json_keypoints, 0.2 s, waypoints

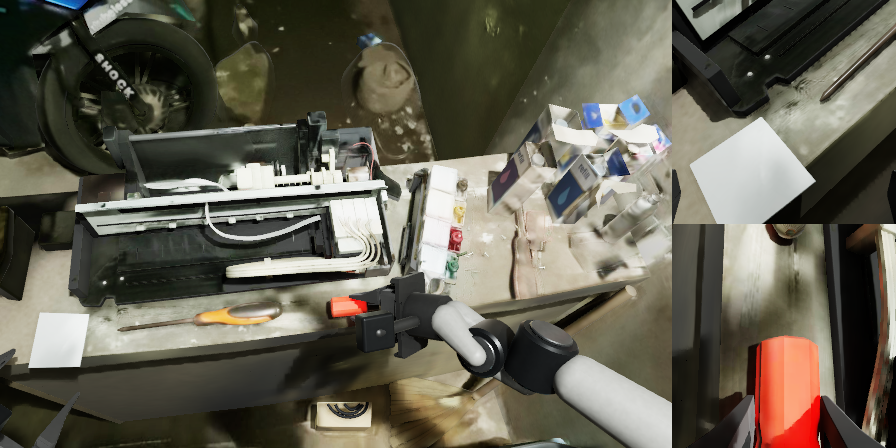R 429 -59 34, 34 71 -62, 86 4 51, 28. L 347 341 63, 82 -42 -39, -55 -78 -31, 89. Camera 212 35 713, 46 -9 -88, -7 -100 7
{"right": {"points": [388.8, -144.2, 108.4, 409.0, -60.3, 21.7, 449.9, -58.5, 46.1]}, "left": {"points": [248.6, 391.1, 110.4, 317.1, 298.6, 46.2, 376.6, 383.5, 79.9]}}

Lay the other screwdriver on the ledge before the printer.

{"right": {"points": [389.5, -140.4, 104.6, 422.7, -54.7, 26.8, 439.7, -54.1, 37.3]}, "left": {"points": [248.5, 390.7, 110.4, 316.9, 298.3, 46.0, 376.5, 383.2, 79.8]}}
